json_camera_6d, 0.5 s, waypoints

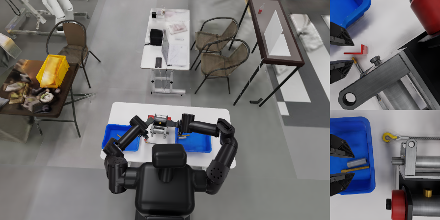R 125 179 1513, -6 34 94, 13 -93 34, 29. L -174 235 1595, 4 43 90, 74 59 -32, 27. Camera 1605, 2 -49 -87
{"right": {"position": [0.125, 0.179, 1.513], "rotation": [-0.990, -0.140, -0.009, 0.129, -0.931, 0.341], "gripper": 0.029}, "left": {"position": [-0.174, 0.235, 1.595], "rotation": [0.670, -0.682, 0.292, 0.741, 0.593, -0.315], "gripper": 0.027}}

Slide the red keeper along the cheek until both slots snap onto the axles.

{"right": {"position": [0.126, 0.179, 1.513], "rotation": [-0.989, -0.150, -0.012, 0.137, -0.929, 0.343], "gripper": 0.030}, "left": {"position": [-0.174, 0.263, 1.638], "rotation": [0.666, -0.681, 0.306, 0.745, 0.587, -0.317], "gripper": 0.000}}
